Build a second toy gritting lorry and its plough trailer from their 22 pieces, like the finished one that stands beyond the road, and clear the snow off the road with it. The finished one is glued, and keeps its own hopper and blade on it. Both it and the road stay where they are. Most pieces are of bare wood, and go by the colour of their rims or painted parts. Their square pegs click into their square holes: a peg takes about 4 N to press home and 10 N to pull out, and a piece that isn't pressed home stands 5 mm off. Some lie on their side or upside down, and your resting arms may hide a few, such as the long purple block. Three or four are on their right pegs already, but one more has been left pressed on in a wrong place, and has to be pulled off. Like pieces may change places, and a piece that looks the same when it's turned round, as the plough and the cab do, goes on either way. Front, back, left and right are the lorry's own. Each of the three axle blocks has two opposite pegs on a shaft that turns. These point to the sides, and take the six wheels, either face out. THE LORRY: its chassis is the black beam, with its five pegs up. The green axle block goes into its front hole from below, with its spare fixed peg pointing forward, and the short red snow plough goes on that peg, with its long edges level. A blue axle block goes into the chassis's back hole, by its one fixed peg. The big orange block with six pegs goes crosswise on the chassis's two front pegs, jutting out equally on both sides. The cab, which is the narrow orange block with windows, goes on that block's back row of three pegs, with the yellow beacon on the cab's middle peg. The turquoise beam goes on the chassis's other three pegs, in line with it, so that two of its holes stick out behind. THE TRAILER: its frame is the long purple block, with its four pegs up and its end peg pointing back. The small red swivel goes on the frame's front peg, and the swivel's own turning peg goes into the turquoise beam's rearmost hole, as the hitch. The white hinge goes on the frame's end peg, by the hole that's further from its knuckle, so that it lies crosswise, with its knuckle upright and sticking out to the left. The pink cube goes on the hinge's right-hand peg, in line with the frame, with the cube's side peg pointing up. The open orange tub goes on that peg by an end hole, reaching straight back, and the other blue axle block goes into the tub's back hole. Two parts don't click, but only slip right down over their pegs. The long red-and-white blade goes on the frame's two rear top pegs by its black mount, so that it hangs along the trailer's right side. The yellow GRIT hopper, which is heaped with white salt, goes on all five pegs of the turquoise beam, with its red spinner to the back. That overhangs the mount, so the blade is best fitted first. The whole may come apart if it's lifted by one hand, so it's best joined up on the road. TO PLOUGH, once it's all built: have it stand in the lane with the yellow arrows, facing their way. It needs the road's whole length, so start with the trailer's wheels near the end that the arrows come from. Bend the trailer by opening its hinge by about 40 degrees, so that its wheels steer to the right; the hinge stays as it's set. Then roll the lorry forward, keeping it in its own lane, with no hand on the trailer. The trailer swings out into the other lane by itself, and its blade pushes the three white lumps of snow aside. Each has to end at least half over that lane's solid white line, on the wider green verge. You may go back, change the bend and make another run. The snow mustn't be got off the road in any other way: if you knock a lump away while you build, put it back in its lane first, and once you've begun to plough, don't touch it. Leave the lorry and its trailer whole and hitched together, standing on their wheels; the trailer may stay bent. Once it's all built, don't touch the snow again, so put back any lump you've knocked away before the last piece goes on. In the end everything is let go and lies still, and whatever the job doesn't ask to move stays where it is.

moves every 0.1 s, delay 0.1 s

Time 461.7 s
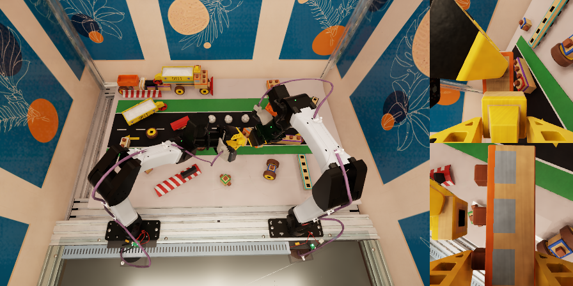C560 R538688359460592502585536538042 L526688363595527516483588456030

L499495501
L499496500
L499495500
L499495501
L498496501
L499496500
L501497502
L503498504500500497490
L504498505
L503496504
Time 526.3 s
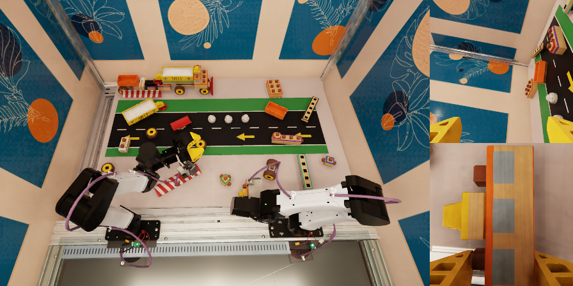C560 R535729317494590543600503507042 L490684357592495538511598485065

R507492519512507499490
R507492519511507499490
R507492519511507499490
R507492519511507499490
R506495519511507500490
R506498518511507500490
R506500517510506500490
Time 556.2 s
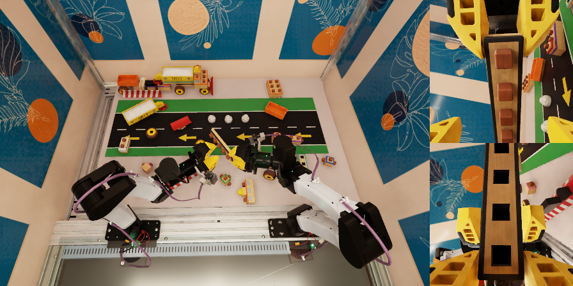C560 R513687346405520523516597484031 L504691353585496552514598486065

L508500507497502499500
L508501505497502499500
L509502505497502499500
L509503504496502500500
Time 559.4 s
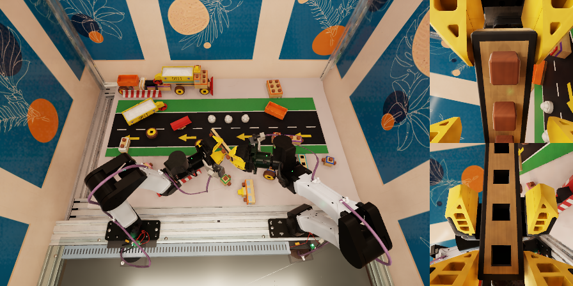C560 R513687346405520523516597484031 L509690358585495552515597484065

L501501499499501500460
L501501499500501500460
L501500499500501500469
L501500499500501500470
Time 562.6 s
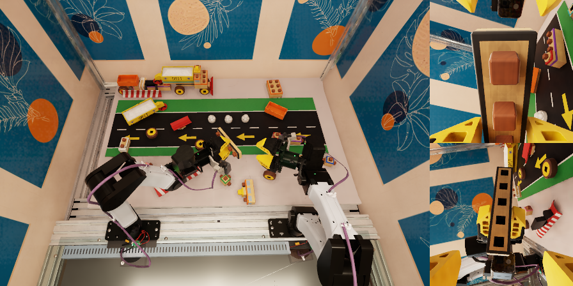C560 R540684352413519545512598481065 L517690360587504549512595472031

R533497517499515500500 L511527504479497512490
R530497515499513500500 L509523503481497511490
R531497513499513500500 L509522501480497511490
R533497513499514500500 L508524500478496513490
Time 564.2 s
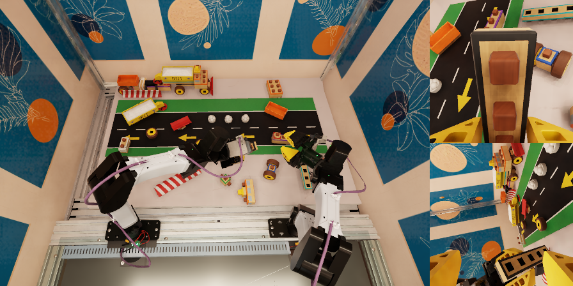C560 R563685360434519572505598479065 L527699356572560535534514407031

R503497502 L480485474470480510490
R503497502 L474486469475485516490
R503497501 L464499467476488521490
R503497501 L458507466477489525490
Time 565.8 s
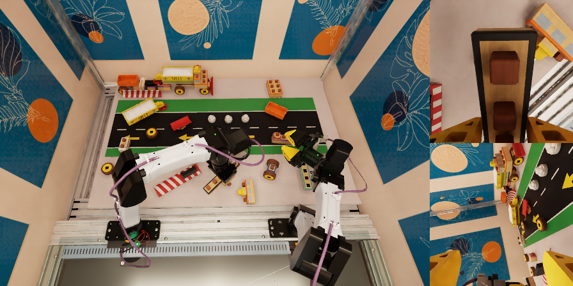C560 R563683361434519572505598479065 L509701333511599502567494426031

L473515489496500514490
L474517489496500514490
L474519489496500513490
L475519490496500513490
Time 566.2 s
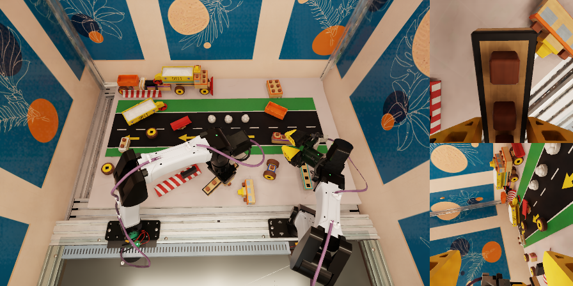C560 R563683361434519572505598479065 L508703332509600501568495427031

L476520491497501512490
L478518492497501511490
L479516492497501510490
L481512493498501510490
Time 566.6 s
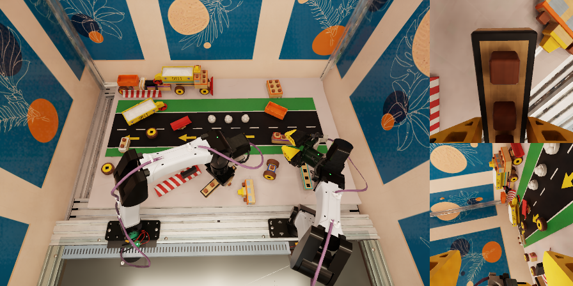C560 R563684361434520572505597478065 L506706332506600500568496427031

L481511493498501509490
L481510493498501510490
L480510493497501510490
L480510493497501510490
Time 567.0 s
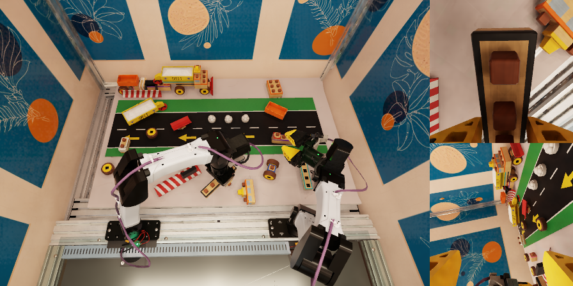C560 R563684361434520572505597478065 L507706332506600500568496427031

L480510493497501510490
L480510492497501510490
L480510492497501510490
L480510493497501510490
L480510493497501510490
L480510493497501510490
L480510493497501510490
L480510493497501510490
L482509493498501509490
L484506494498500508490
L488503495498500506490
L490501495498501504490
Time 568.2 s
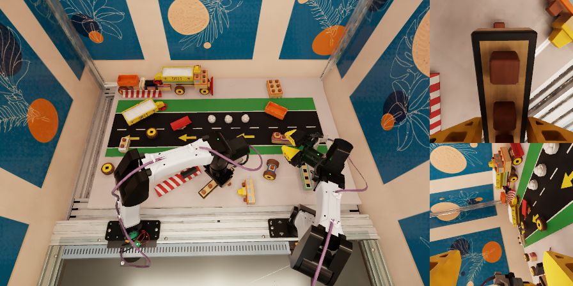C560 R563684361434520572505597478065 L504708331502600500569498427031

L491501495498501504490
L491501495498501504490
L491500495498500504490
L491501495498500504490
L491501496498500504490
L491501496499501504490
L491501495498501504490
R493496496504499495500 L491500495498501504490
R486491493508498491500 L492500495498500504490
R479486489513497486528 L492500495498500504490
R475485487516497483528 L492500495498501504490
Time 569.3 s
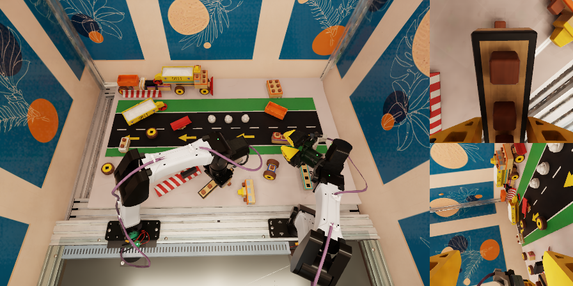C560 R559681359432518571511598486078 L504708331502600499569498427031

R477487486517498482514 L492500496499501504490
R480489486517499482500 L492500496499501504490
R483491485517500482500 L492500496499500503490
R484491484518501482500 L492500495498500503490
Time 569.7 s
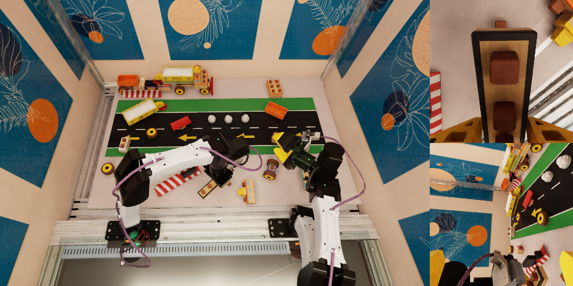C560 R550675352428516568528596507092 L504708331502600500569499427031

R486491482519501483500 L492500495498501503490
R488492481519502483500 L493500496498501503490
R490494481519502483500 L493500496498501503490
R491497482519502482500 L493499496498500503490
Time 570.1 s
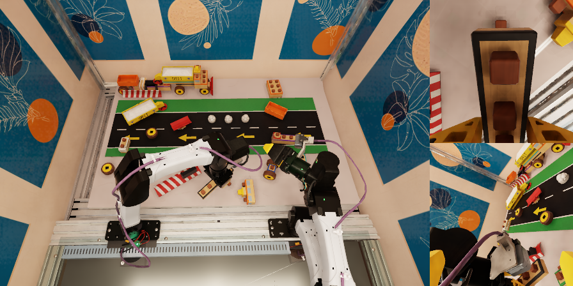C560 R542670343425512565540586531092 L504708331501600500569499427031

R494502483518502481500 L493499496498500503490
R496506484518502481500 L493500496498500503490
R498512487516502479500 L493500495498501503490
R498517490515501478500 L493499496498501503490
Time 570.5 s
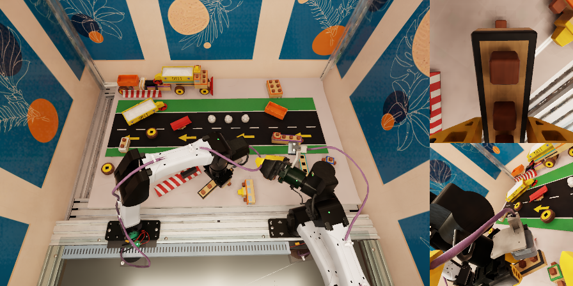C560 R536670334422513561550571550092 L504708331501600500569499427031

R499524494512501476500 L493500496498501503490
R500527496511501475500 L493500496498500503490
R501529498510501474500 L493499496498500503490
R502529500509500473500 L493499496499500503490
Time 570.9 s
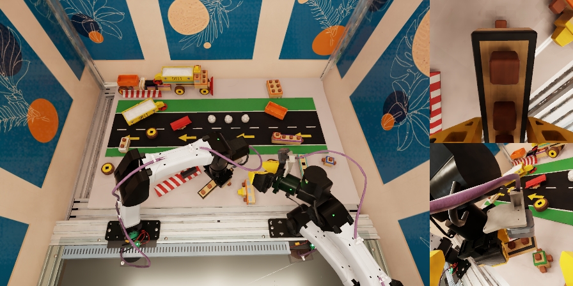C560 R532678328420525555558554561092 L504708331501600500569499427031

R503531502509500473500 L493499496498501503490
R503533503508499472500 L493499496498501503490
R503534501508498472500 L493500496498501503490
R504531501507498474500 L493499496498500503490
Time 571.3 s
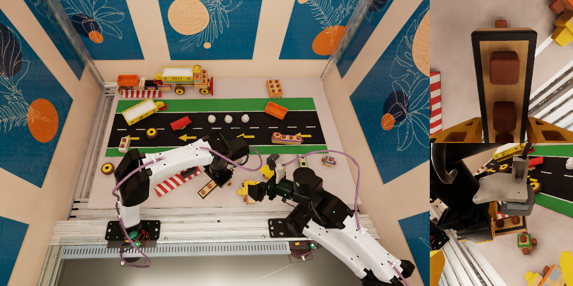C560 R531687325424541550563534569092 L504708331501600500569499427031

R505522504507500480500 L493500496498500503490
R506518505507501483500 L493499496498500503490
R506515505507500484500 L493499496498501503490
R505514503507499485500 L493499496498501503490
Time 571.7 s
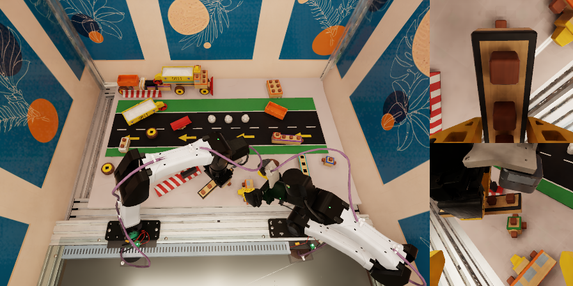C560 R530693324429552547564520575092 L504708331501600500569499427031

R505512504506500487500 L493499496498500503490
R505510504506500488500 L493500496498500503490
R505510504506500489500 L493500496498500503490
R504510503506500489500 L493499496498501503490
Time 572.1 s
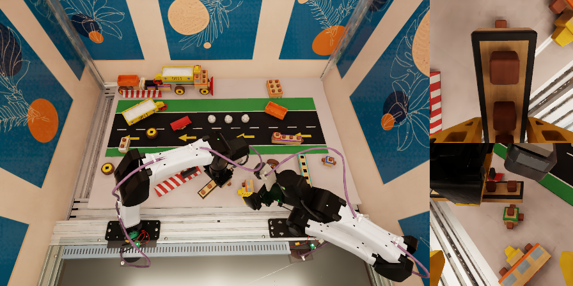C560 R531697323432558545561511578092 L504708331501600500569499427031

R504507504505501491500 L493499496498501503490
R505506505504502492500 L493500496498501503490
R505505506504503493500 L493499496498500503490
R505503506504503495500 L493499496498500503490
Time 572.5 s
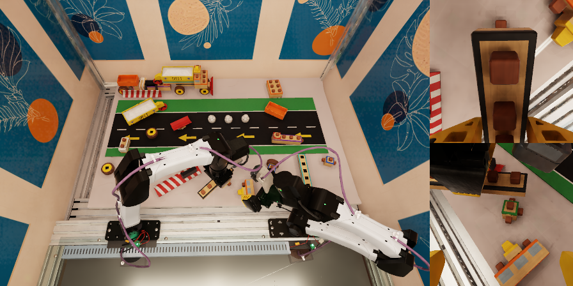C560 R531699322435562545560505580092 L504708331501600500569499427031

R504503505504503496500 L493499496498500503490
R504502506503503496500 L493499496498501503490
R504502506503503496500 L493500495498501503490
R504502506503503497500 L494499496499500503490
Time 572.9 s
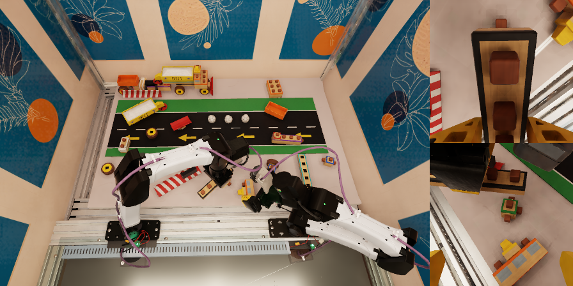C560 R531699322436562544559504581092 L504708331501600499569499427031

R504501506503503497500 L494500496
R504501506503504498500 L494500497
R504501506502504498500 L495500497
R504501506502504498500 L495500497
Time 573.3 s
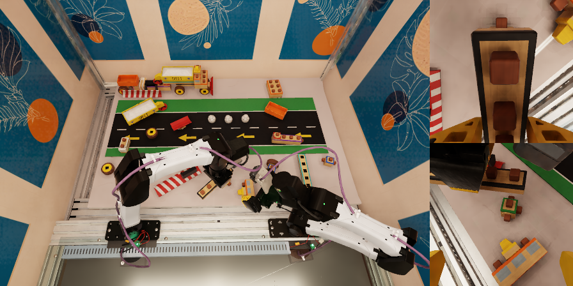C560 R531699322436562544559503581092 L503708331500600499569499427031

R504501506502504498500 L495499497
R503501505502504498500 L495499497
R503501506502504498500 L495500497
R504501506502504498500 L495500497
R504501506502504498500 L495499497
R504501506502504498500 L495499497
R503501505502504498500 L495499497
R503501505502503498500 L495500497
R503501505502503498500 L495499497
R503501505502503498500 L496499497
R503501504502503498500 L496499498
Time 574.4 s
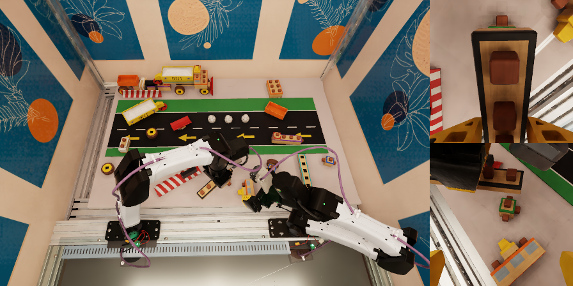C560 R531699322436562545559502580092 L503708331500600499569499427031

R503501504502503498500 L497500498
R502501504501503498500 L497499498
R502501504501503499500 L497499498
R502501504501503499500 L497499498
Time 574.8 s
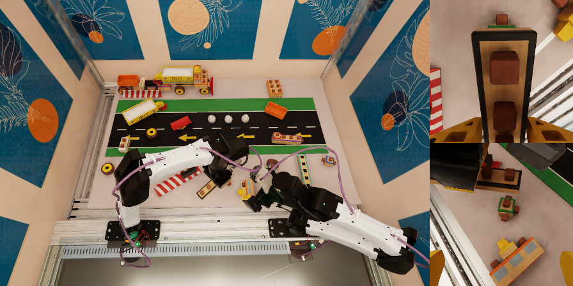C560 R531699322437563546560502580092 L503708331500600499568499427031

R502500504 L497499498
R502500504 L497499498
R502500504 L497500499
R502500504 L498500499
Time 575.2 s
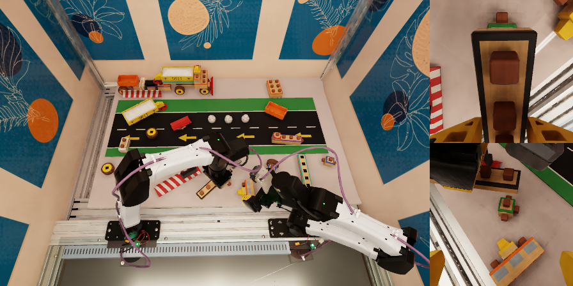C560 R531699322437563546560502580092 L502708330499600498568500427031

R502500504
R502500503
R501500502
hold
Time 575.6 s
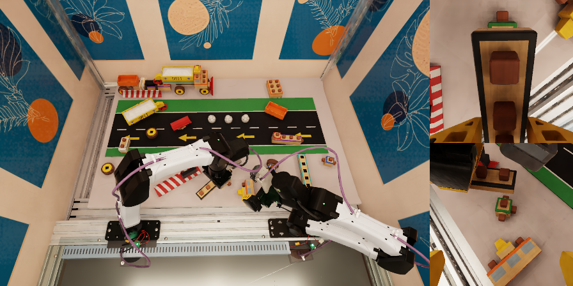C560 R532699323438563548561500579092 L502708330499600499568500427031

hold
hold
hold
L498503500499501500490
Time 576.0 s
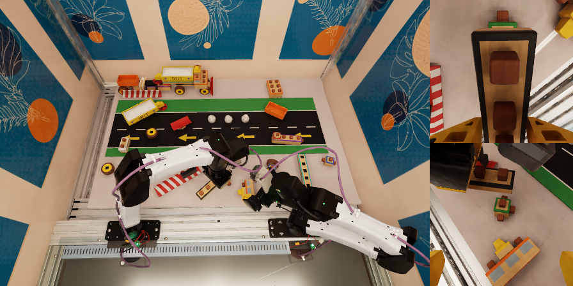C560 R532699323439563548561500579092 L502708330498600499568500427031

L498507500
L499510500
L502511502
L505510504501502496490
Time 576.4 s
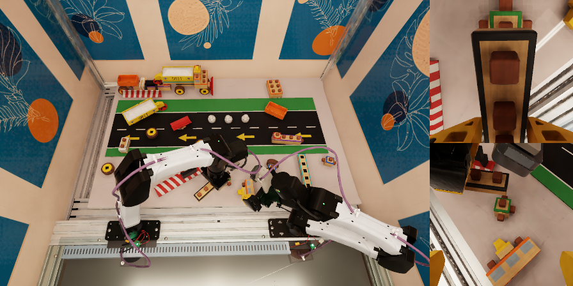C560 R532699323439563548562500579092 L500711329494600496568501427031

L508511505501502495490
L510511506502502494490
L511510507502502494490
L511510507502501494490
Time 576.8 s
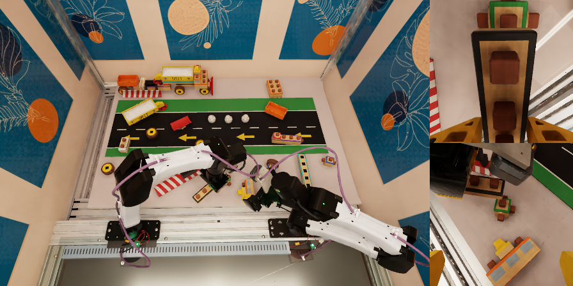C560 R532699323439563548562500579092 L499715328494600496568501427031

L511509507502502494490
L510508506501502495490
L510508506501502495490
L510509506501502495490
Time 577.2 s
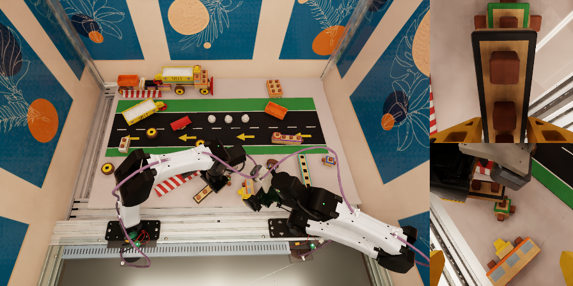C560 R532699323439563548562500579092 L499717329495600497568501427031

L509510506501502496490
L509508506501502496490
L510506506501502496490
L509504506501502496490
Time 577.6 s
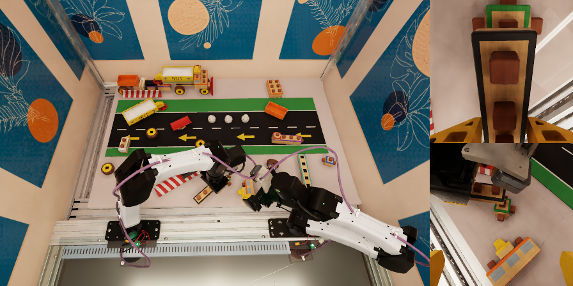C560 R532699323439563548562500579092 L499719329495600497568501427031

L508504506501502496490
L508504505501502496490
L508504505501502496490
L508503505501502496490
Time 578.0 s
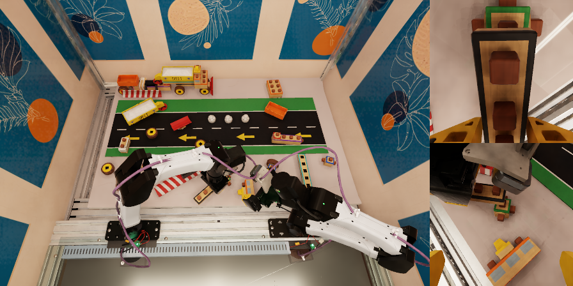C560 R532699323439563548562500579092 L499719329495600497568501427031

L508502506501502496490
L508502506501502496490
L508502506501502496490
L508502505501502496490
L508502505501502496490
L507502504501501497490
L506502504
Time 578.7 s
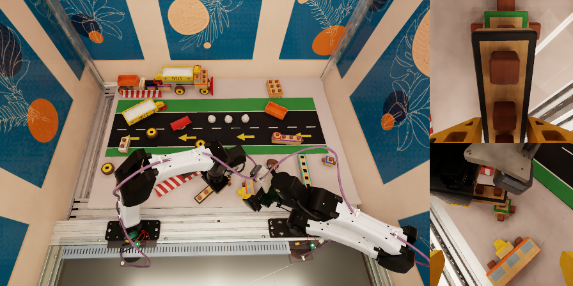C560 R532699323439563548562500579092 L500719329497600498568501427031

L506502504
L505502504
L506502504
L506502504
L506502504
L505502504
L506501504
L505501503
L504501502
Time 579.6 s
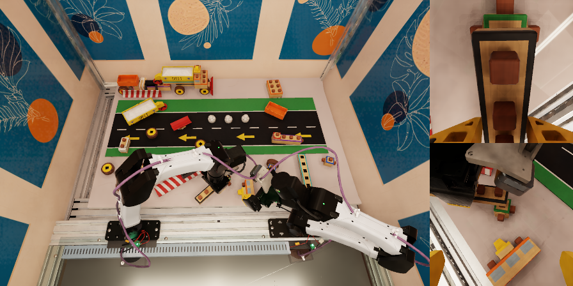C560 R532699323439563548562500579092 L501719329497600498568500427031

L504501503
L504501502
L504501503
L504501504
L504501504
L504501503
L505500503
L505500503
L505500503
L505500503
L505500503
L504499503
L503499503
L503499502
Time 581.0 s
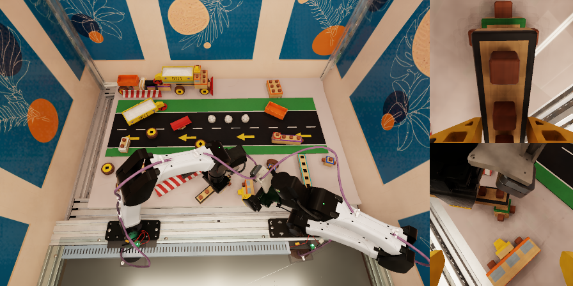C560 R532699323439563548562500579092 L501720330497600498567500426031

L502499502
L502498502
L502498502
L502499502
L502498502
L502498502
L502498502
L502498502
L502498502
L502498502
L502498501
L502498502
L502498501
L502498501
L502498501
L502500501
L502501502
L501501502
hold
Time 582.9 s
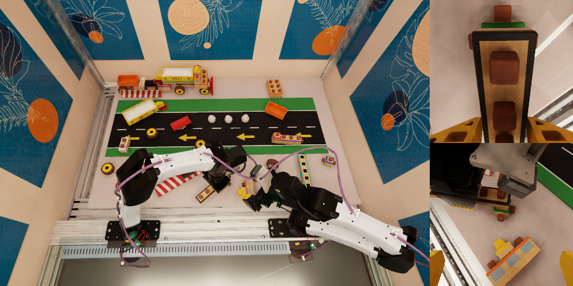C560 R532699323439563548562500579092 L502720330498600498567500426031

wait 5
L500502499
L500503499
L499504499
L499505499
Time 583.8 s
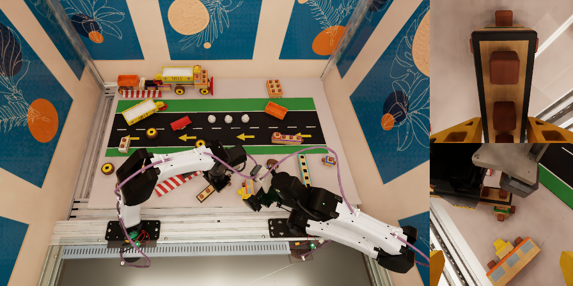C560 R532699323439563548562500579092 L502720331499600499567500426031

L498506499
L497507498
L496508498
L496509497
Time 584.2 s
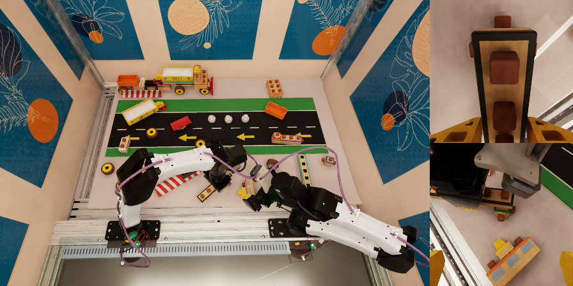C560 R532699323439563548562500579092 L503721331500600499567499426031

L495508497
L495508497
L494506497
L494506497
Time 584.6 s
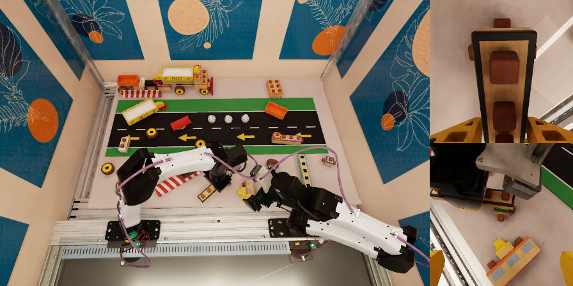C560 R532699323439563548562500579092 L503721331500600499567499426031

L494506497
L494506496
L494506496
L495505497
L496504497
L496504497
L492503494497500503490
L487502490496500504490
L486502489496500505490
L484502488495500505490
L490502487495501503490
L497501486495501502490
L502501490496501500490
L507500495497501499490
L505500501499500499490
L504500505
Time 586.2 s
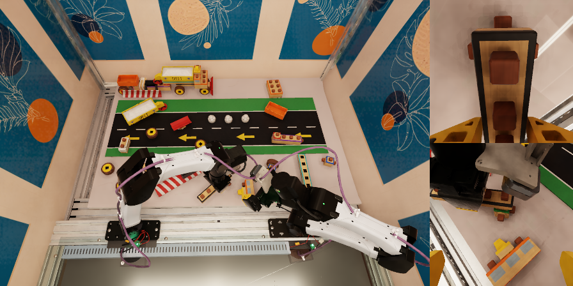C560 R532699323439563548562500579092 L503722331500600499567499426031

L498500504500500501490
L493501505500499502490
L490501499499499503490
L487502494498500504490
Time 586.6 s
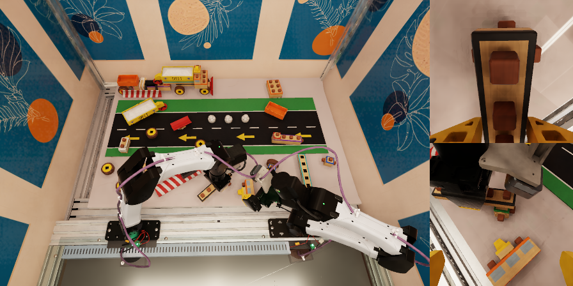C560 R532699323439563548562500579092 L503722333500600499568499426031

L489502488496501504490
L490502484496501504490
L493501485496501503490
L496501485496501502490
L499501488497501501490
L501501491
L500501493498501501490
L500501496
L497501496499500501490
L495501496499500502490
L494501493498501503490
L493501491498501503490
L495501491498501502490
L496501491498501502490
L496503491498501502490
L496504492
L496504492
L496504492
L496504492
L496504492
L496504492
L496504492
L496504493
L496504493
L498497496499500501490
L500489500500500500490
L500485500
L500480500
L500478500
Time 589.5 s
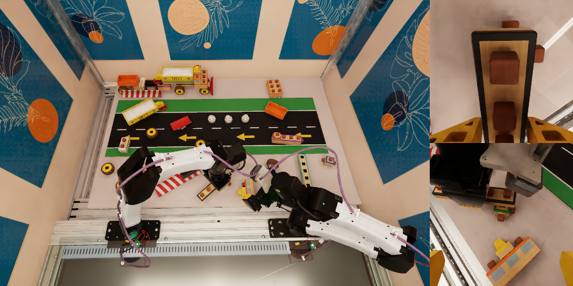C560 R532699323439563548562500579092 L502721332500600499568500426031

L501478500
L500482499
L500484499
L500485500
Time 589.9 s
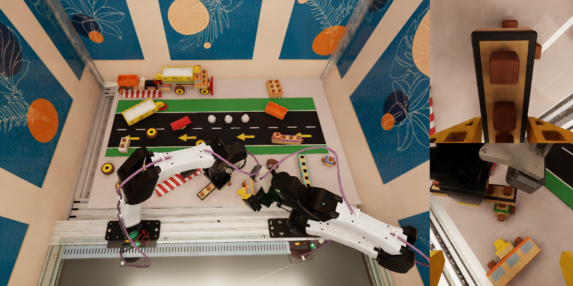C560 R532699323439563548562500579092 L502719332499600499568500426031

L501485500
L502485500
L502485501
L502485501
L502485501
L501486500
L501486500
L502486500
L501486500
L501486500
L502486501
L501486500
L501486500
L502486501
L502486500
L501486500
L501486501
L501486500
L502486500
L502486500
L502486501
L502486500
L501489499
L500491497500500499490
L500494496499501500490
L499496494
L499499493
L498500492
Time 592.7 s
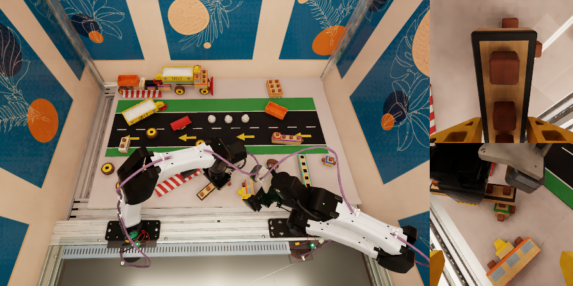C560 R532699323439563548562500579092 L502720332498600498568500426031

L499499493
L502497495
L504494497
L504494497
